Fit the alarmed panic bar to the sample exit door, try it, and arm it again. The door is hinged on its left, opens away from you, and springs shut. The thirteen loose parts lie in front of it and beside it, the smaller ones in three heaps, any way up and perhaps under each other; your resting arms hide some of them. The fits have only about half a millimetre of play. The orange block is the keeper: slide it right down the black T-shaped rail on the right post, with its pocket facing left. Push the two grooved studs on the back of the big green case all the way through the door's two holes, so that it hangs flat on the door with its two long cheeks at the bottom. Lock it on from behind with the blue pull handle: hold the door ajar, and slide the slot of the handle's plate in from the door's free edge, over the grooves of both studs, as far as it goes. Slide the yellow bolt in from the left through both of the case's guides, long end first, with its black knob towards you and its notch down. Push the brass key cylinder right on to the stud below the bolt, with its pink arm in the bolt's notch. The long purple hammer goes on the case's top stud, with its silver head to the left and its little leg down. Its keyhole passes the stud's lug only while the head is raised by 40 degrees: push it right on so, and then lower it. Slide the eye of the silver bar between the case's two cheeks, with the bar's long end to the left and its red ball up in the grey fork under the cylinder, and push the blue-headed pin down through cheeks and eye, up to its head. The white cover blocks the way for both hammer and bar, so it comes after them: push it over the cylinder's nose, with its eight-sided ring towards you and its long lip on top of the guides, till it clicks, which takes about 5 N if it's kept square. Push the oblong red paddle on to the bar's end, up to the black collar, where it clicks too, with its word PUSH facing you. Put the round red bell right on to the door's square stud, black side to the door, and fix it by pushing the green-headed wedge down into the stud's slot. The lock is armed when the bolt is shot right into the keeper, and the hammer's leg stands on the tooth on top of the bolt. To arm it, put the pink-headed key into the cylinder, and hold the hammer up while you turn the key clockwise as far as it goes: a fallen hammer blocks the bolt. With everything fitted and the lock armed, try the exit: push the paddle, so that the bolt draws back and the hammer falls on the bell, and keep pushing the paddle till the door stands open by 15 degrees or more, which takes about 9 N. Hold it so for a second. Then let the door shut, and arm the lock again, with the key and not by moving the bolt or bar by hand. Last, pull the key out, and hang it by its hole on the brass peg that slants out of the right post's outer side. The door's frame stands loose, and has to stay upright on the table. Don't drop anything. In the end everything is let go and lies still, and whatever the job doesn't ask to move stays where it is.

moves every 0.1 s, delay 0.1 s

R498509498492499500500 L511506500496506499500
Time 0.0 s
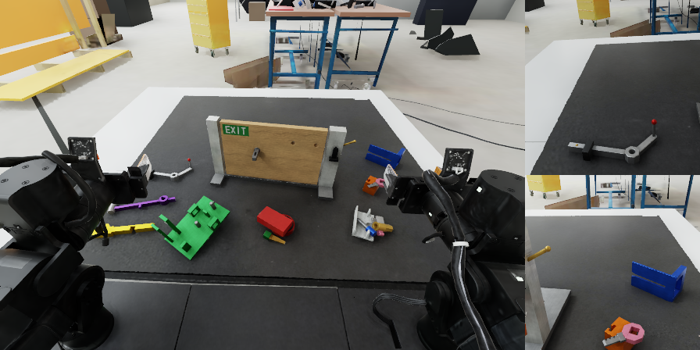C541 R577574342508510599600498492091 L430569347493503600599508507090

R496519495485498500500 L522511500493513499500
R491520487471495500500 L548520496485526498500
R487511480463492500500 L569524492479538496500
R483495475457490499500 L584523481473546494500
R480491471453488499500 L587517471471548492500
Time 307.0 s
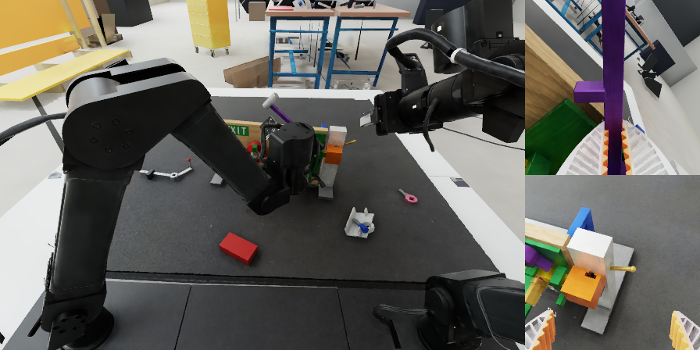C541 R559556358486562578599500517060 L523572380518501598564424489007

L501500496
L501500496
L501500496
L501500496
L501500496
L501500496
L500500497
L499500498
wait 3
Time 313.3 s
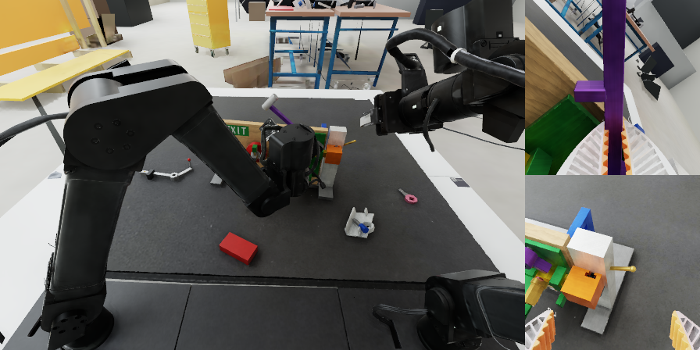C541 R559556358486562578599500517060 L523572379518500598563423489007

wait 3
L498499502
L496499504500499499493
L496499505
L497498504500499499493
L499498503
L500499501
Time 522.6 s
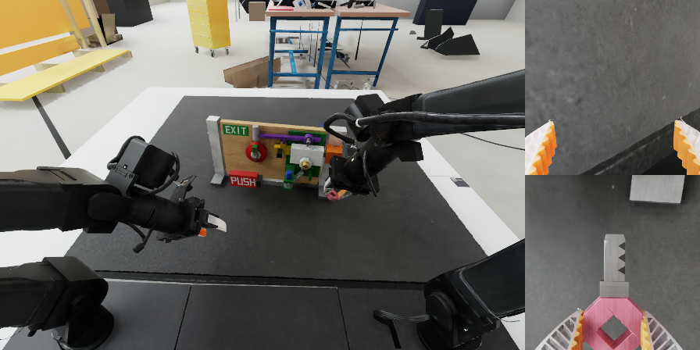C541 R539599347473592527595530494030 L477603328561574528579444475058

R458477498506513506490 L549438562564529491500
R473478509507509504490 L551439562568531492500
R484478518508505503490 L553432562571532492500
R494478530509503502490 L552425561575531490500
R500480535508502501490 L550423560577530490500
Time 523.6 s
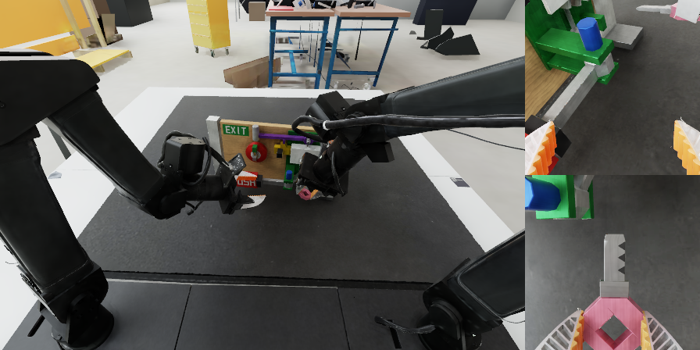C541 R525597347471592528592534483030 L502599356586534539530529409058

R499481517507499501490 L518464522547512494500
R499481517507499501490 L513467517533507494500
R499482516507499501490 L510472513523504494500
R500486512506500500490 L509468511518503493500
R500492506504500500490 L508468511516502492500
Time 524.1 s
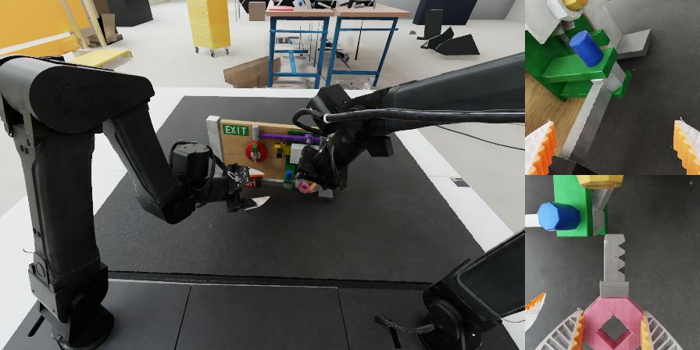C541 R525595350470590531592536484030 L504601359589527538521550416058

R501495504 L508466511515502492500
R501495504 L508466511514502492500
R501495503 L507466510514501492500
R501495503 L507467510513501492500
R500496502 L506470509512501493500
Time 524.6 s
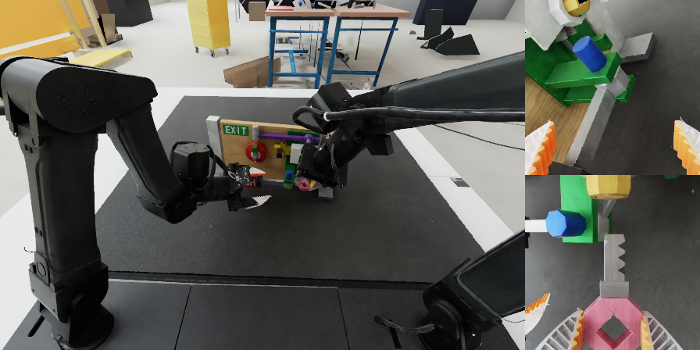C541 R525594351470590532592536485030 L505600360589524538521553417058

R500496501 L504475506510501494500
R500497500 L502481504508500496500
L501487502505500497500
L501491501503500498500
L500494501
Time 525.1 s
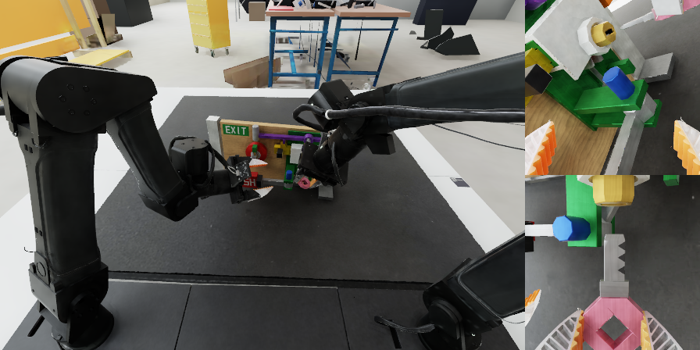C541 R525593351470589534592536486030 L506594362591516539523559422058

L500496500
L500498500
L500498500
hold
hold
hold
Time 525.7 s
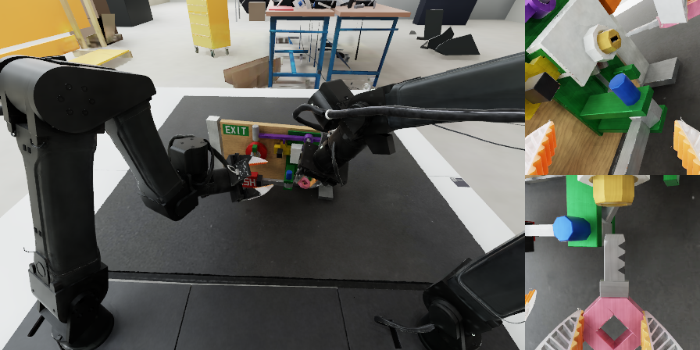C541 R525593351470589534592536486030 L506593362591515539523559423058

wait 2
R500501501
R500500503501500499490
R501499505
R501498507502500499490
R501499507
R501499508
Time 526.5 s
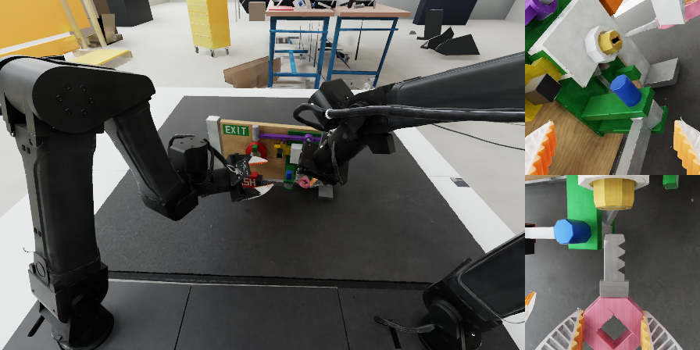C541 R525592352470589535592536486030 L506593362591515539523559423058

R501500507
R500501506
R500502505
R500503503
R500503503
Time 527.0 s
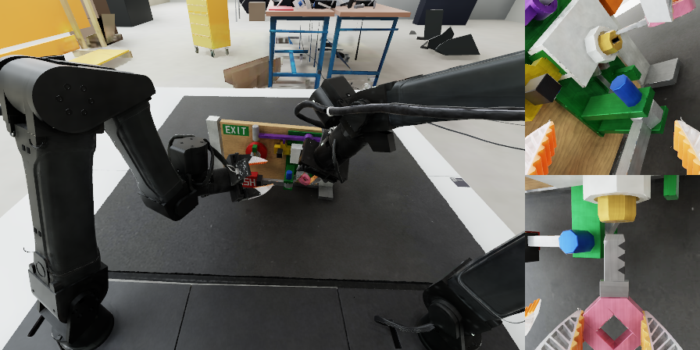C541 R525591353470588536592537486030 L506593362591515539523559423058

R500504503
R500504503
R500504502
R500502501
hold
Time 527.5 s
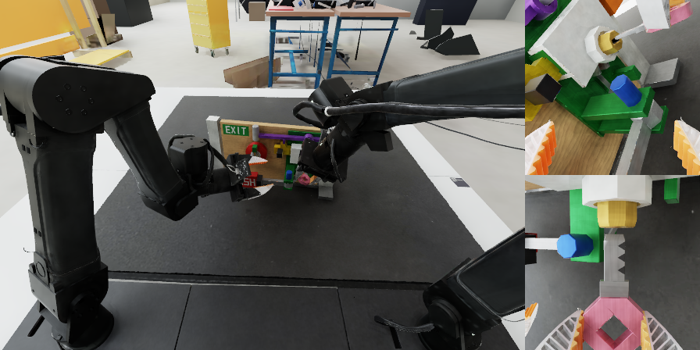C541 R525592354471589536592536486030 L506593362591515539523559423058

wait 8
R501500500
R501500501
R501501502
R501501503
R500500504
R500499505
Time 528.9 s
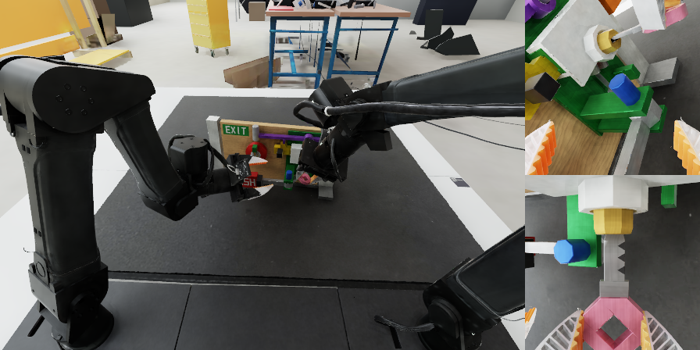C541 R526592355471589536592536486030 L506593362591515539523559423059

R500498506
R500498506
R501497507501500500490
R500497506
R500497504
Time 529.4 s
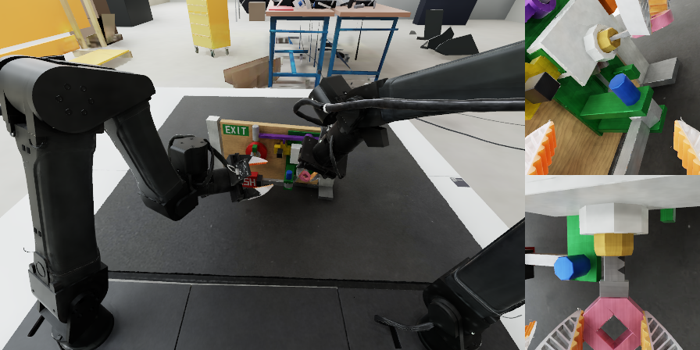C541 R526592357472589536592535486030 L506593362591515539523559423059

R500497503
R500498502
R500498501
R500498501
R500497501
R500498501
R500498501
R500498501
R499498501
R500498501
R500498501
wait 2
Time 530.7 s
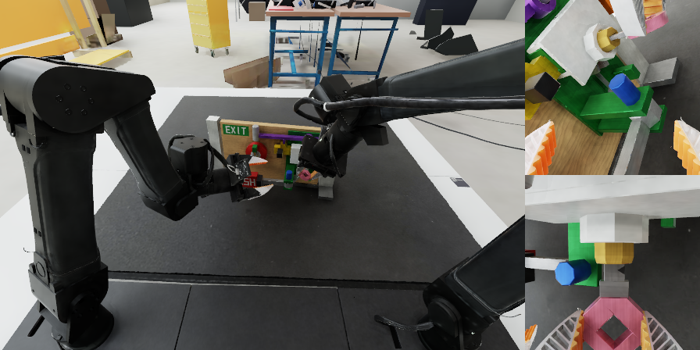C541 R526592358472589536593535486030 L506593362591515539523559423059

hold
R500498503502500500490
R500497506
R500496511503501500490
R501495515504501500490
R501495516504501500490
R501495515504501500490
R501495513505501500490
R500495510505501500490
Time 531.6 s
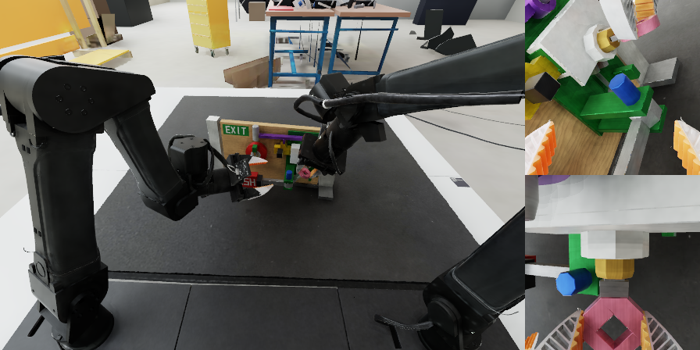C541 R526592360472589535593535486030 L506593362591515539523559423059

R500495509505501500490
R500495509504501500490
R500495509504501500490
R500495509504501500490
R500495509504501500490
R500496509504501500490
R500496508504501500490
R500496508504501500490
R500496508504501500490
R500496507504501500490
R500496507504501501490
R499496506503501501490
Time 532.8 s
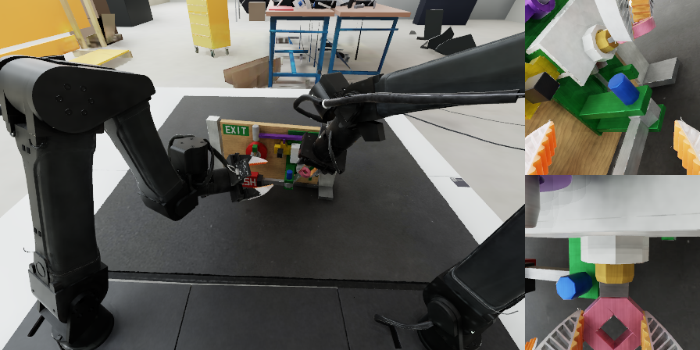C541 R527592361472589536593535486030 L506593362591515539523559423059

R499496506503501501490
R499496506503501501490
R499496505503501501490
R499496505503501501490
R499496505503501501490
R499496505503501501490
R499496505
R499496504
R499496504
R499496504
R499496504
R499496504
R496494505503500504490
R492493506504499508490
R491492506505498512490
R489491505505497516490
R491493504505497517490
R492494502505497517490
R494495501504498514490
R496497500503499510490
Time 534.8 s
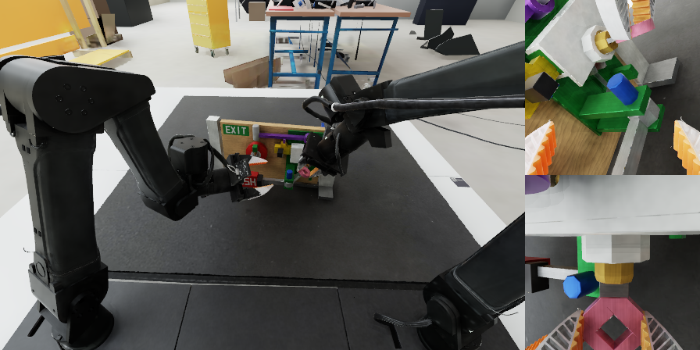C541 R526592361461584537587547486030 L506593362591515539523559423059

R499500498501499505490
R501502496500500502490
R504504493498500496490
R507506492497501491490
R506505492496501488490
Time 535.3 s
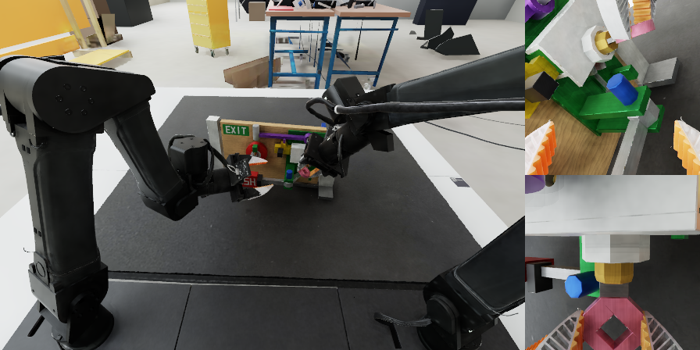C541 R526592361461584538587547487030 L506593362591515539523559423059

R505504493495500486490
R502502495495500489490
R498500496496499493490
R498500496497499496490
R498500496497499497490
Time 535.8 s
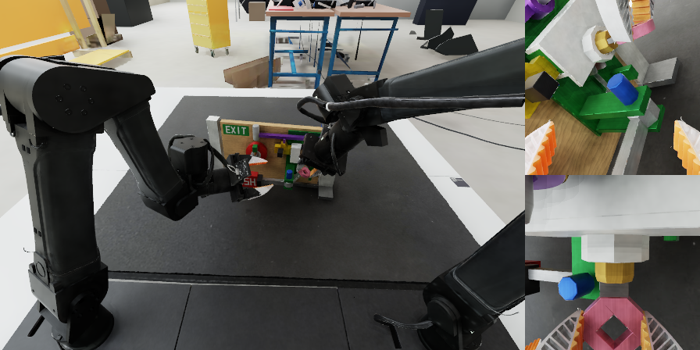C541 R527592361469587538592538486030 L506593362591515539523559423059

R498500496497499498490
R498500496497499498490
R498500496497499498490
R498500496497499498490
R498501496497499499490
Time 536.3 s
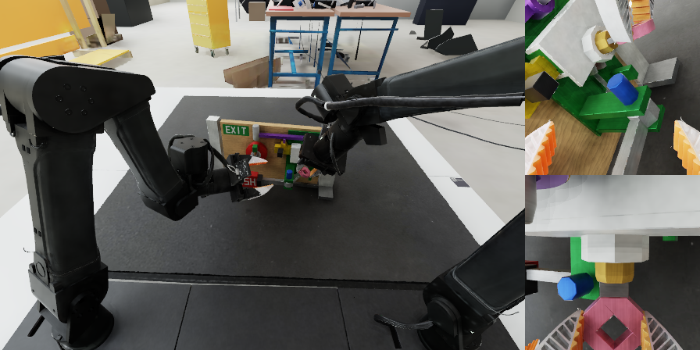C541 R527592361471588537592536486030 L506593362591515539523559423059

R498501496
R498501496
R498501497
R498501497
R498501497
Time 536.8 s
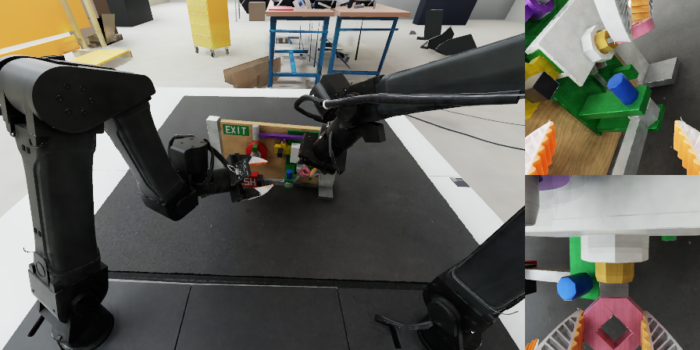C541 R527592361472589537592535486030 L506593362591515539523559423059

R498501497
R499500499499500500527
R500499501500500500527
R501502498498500500520
R507524476488499497500
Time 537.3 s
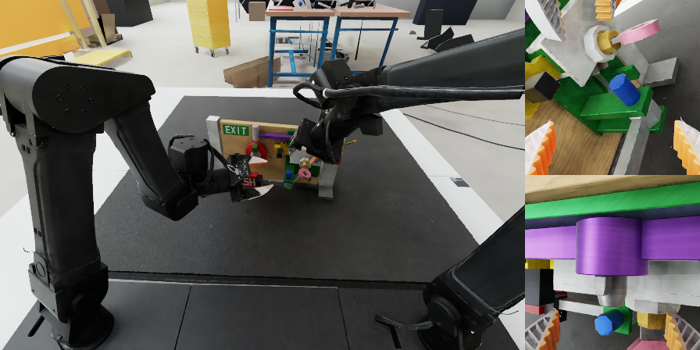C541 R524585369469582548591541489055 L506593362591515539523559423059

R511534466483498495500
R511534466483498495500
R511534466483498495500
R511535466483498495500
R511534466483498495500
R510532468484498495500
R509526472486498496500
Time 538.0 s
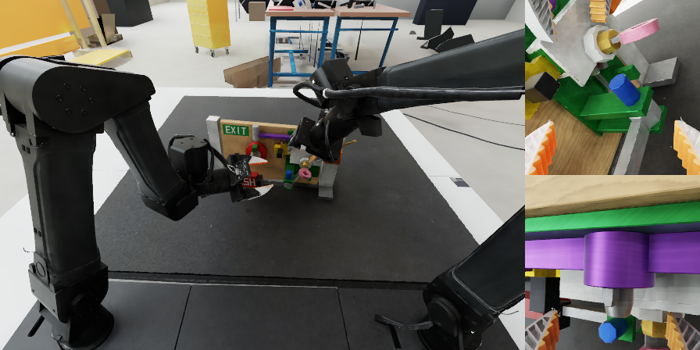C541 R525586368470582548591540489056 L506593362591515539523559423059

R507519477488499497500
R505513481490499497500
R503509486493499498500
R503506490495499498500
R501504494497500499500
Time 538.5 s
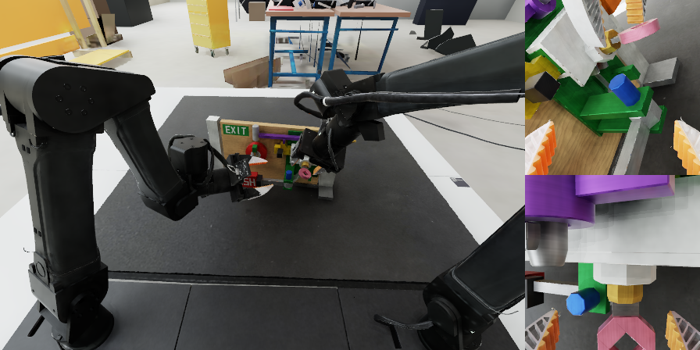C541 R526591363471587539592536486056 L506593362591515539523559423059

R501502497
hold
hold
hold
hold
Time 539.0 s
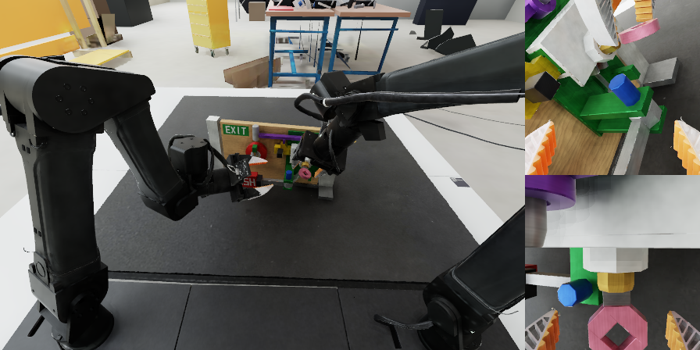C541 R527592362472589537592535485056 L506593362591515539523559423059

R502499497499500499500 L497501506495492499460
R505498492497500499500 L495503512491485498460
R508491488497500498500 L489503516483472495460
R510483486497500498500 L486502517477462491480
R509472489500500500500 L480499511475455486494
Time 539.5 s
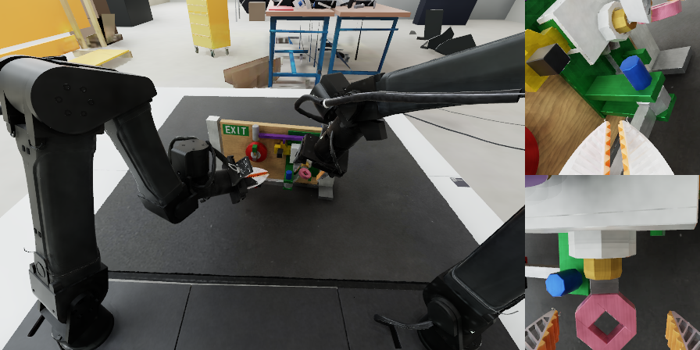C541 R528592358474591533593532484056 L504595364583520553539548421000

R508465493503500501500 L473498509474450483500
R504465501506500502500 L467497503478451481500
R500468507507500503500 L464494500482453479500
R499476508506500503500 L464494499487458480500
R499480508505500502500 L466494499491462481500
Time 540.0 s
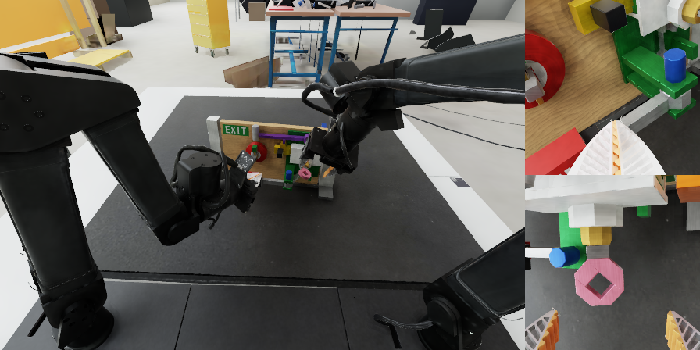C541 R530586356474591533593533483056 L498594361553524581580517443000

R499481507505500502500 L470505503494464484500
R498481507505500502500 L473517506495465486500
R498481508506500502500 L479531508495469491500
R498481508506500502500 L484535509496473493500
R498483507505500502500 L495521508500482494500
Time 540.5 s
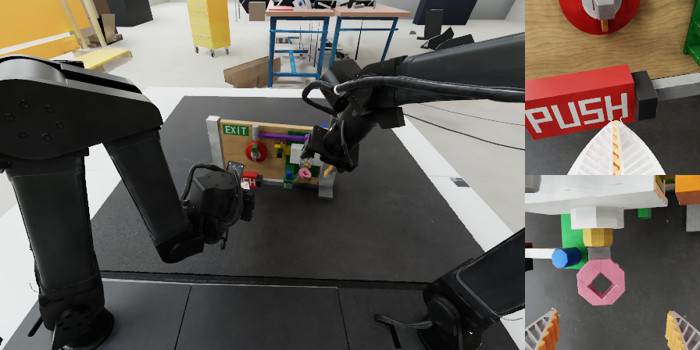C541 R530584356474590535593534484056 L490604361524530592596504474000

R499489505503500501500 L502510505501490496500
R500496502 L503501504502494496500
R501501500 L503497504503496497500
R501502500 L502499504502497498500
R501502500 L502499503502497499500
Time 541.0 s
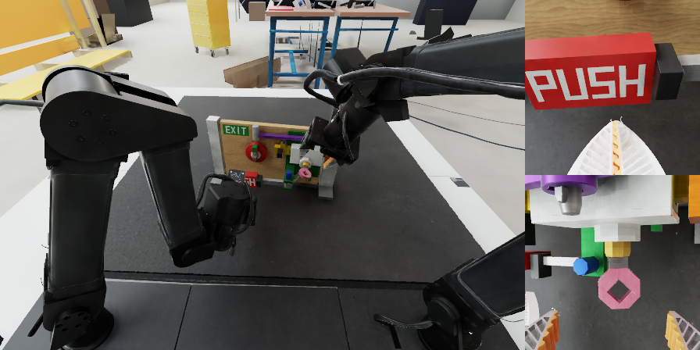C541 R530581357472589537592535485056 L489607362518530594598502481000

L503499503502498499500
L503499503502498499500
L503499503
L501498502
L501498501
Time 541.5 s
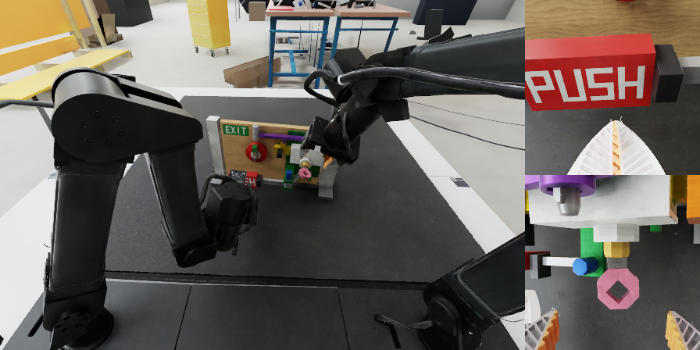C541 R530581358472589537592535485056 L490607362516529594598501483000

hold
hold
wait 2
L501501503
L502502506499501501500
L502501512
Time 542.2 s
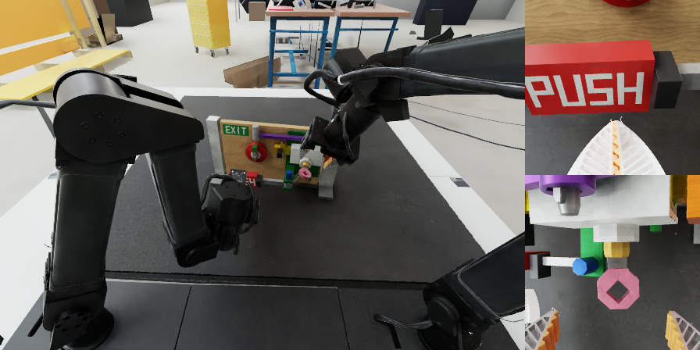C541 R530581358472589537592535485056 L491606363516528595599501483000

L502501516500501501500
L501502518500501502500
L502503517500501502500
L503500516502501501500
L505499515503500501500
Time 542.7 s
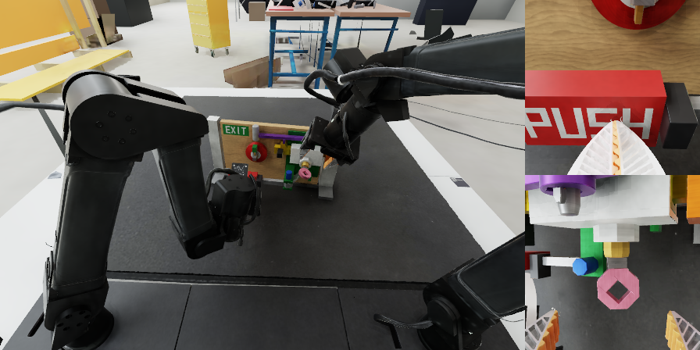C541 R530581358472589537592535485056 L491605368513526596599499487000

L505499516503500501500
L506498517504499501500
L505497519505498500500
L505497519505498500500
L505497517504498501500
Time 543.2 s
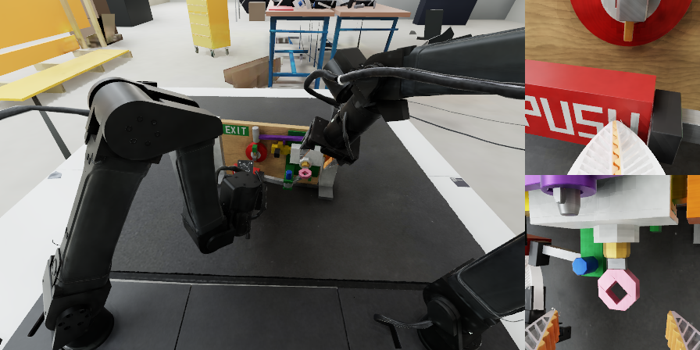C541 R530581358472589537592535485056 L494606374511522597599498489000

L504497516503499501500
L504496515
L505497515
L506496519
L507497521
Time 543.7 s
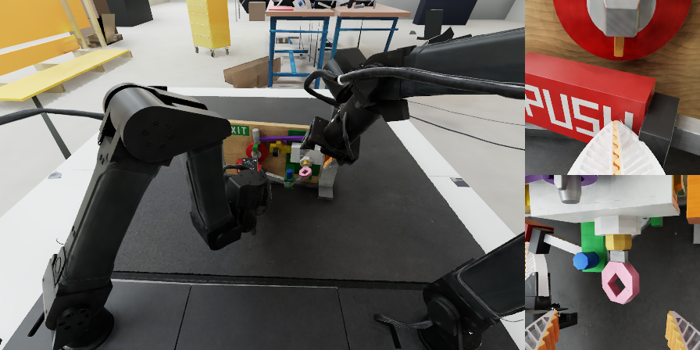C541 R530581358472589537592535485056 L496606378509519598600498491000

L506496523501500502500
L504496525
L502496526
L500496526500499502500
L498496526
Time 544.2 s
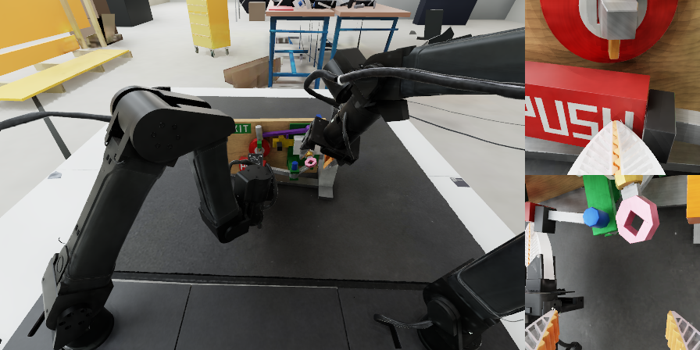C541 R530581358473589537592535485056 L499606382508518598600498492000

L497495527501498501500
L496495524
L494494521
L493494518
L492494516
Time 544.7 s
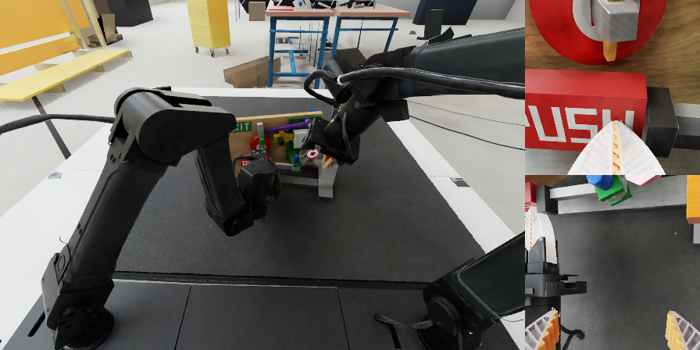C541 R530582358473589537592535485056 L500606386508518598600498492000

L492495515
L492495515
L492494516
L492494515
L492494515
L493494515
L493495513
L494495511501500500500
L494496510
L494496509
L494496509
L494496509
L494496509
L494496509
L494496509
L494496509
L494496509
L494496509
L494496509
L494496509
L494496509
L494496509
L494496509
L493495507
L493494505
L492494500
L491494494501501499500
L490495490
L489494489
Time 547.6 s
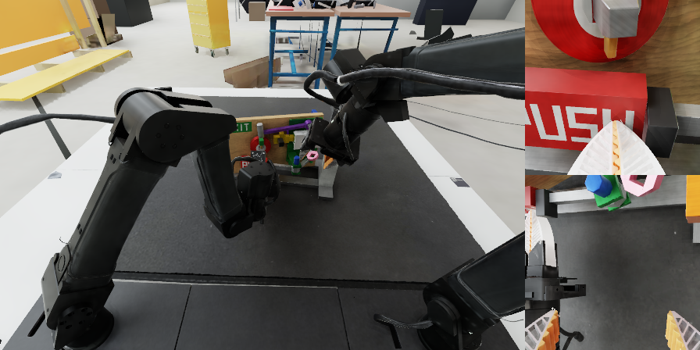C541 R530582357473589537592535485056 L499606383509518598600498491000

L490493490501501500500
L490493491
L491493493500501501500
L492492494
L493492496500501501500
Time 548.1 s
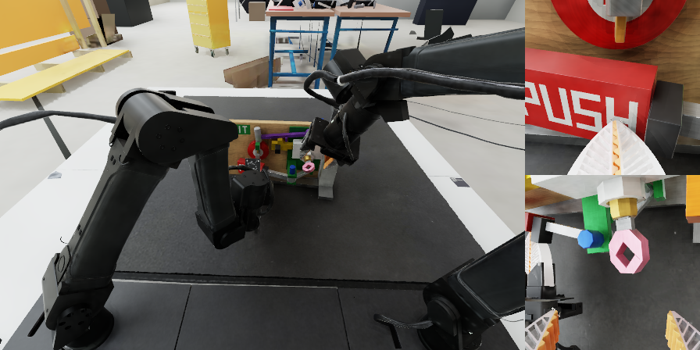C541 R530582357473589537592535485056 L496608379508518598600499492000

L494493497
L494493497499501501500
L495492498
L495491495
L495491493
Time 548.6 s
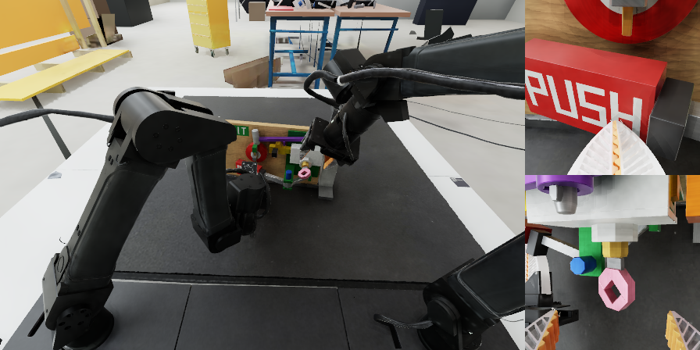C541 R530582357473589537592535485056 L494608377507519598600501492000

L494492492
L494492493
L496491496
L498490497
L498490498
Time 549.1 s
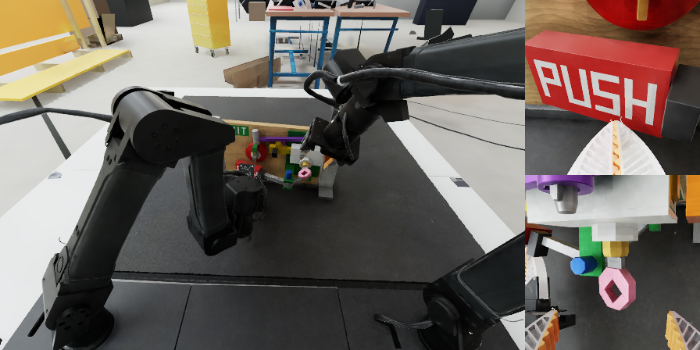C541 R530582357473589537592535485056 L492609375507520598600502492000

L498490498
L498491497
L498491497
L499491498
L501493500
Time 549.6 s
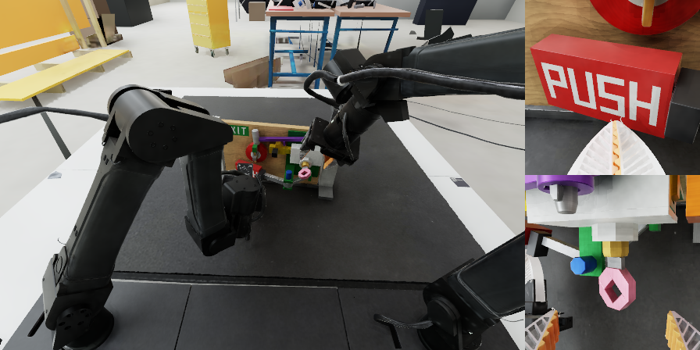C541 R530582357473589537592535485056 L492608375507520598600501492000

L501497500
hold
hold
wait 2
R500500500500500500490 L500504494496504502500
R500500500500500500490 L499508489494506502500
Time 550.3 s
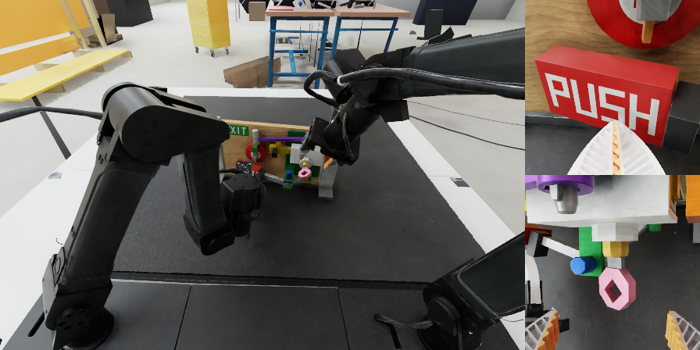C541 R530582357473589537592535485054 L491606375507519598600500492000

R500500500500500500494 L491514478488508505500
L486521470482510509500
L484521472478508512500
L486519479475505513500
L491511488474503512500
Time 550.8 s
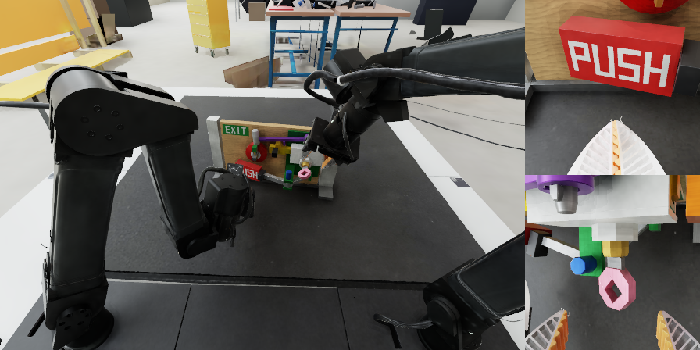C541 R530582357473589537592535485047 L487606367515532594599502484000

L491507490472502512500
L493496496472501510500
L495489498472500509500
R501500501501500500500 L496483497471500508500
R503500502502501499500 L496480495470500508500
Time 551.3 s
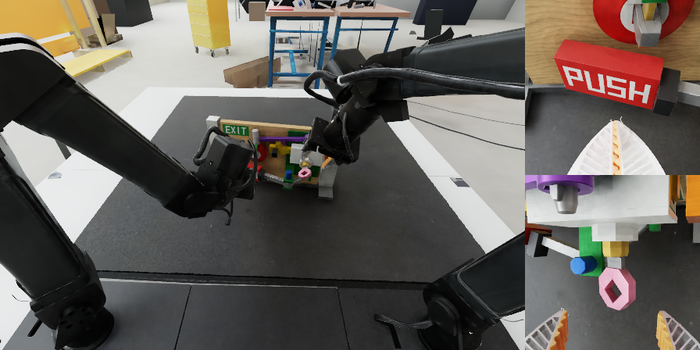C541 R530582357473589537592535485047 L490594368517554583598499480000

R507501506505503493500 L497473497471500506500
R511500510509505487500 L498467500473500505500
R512500510518507474500 L500466504478500503500
R511501508525508464500 L502466507483500501500
R505496500532507458500 L501479507489500501500
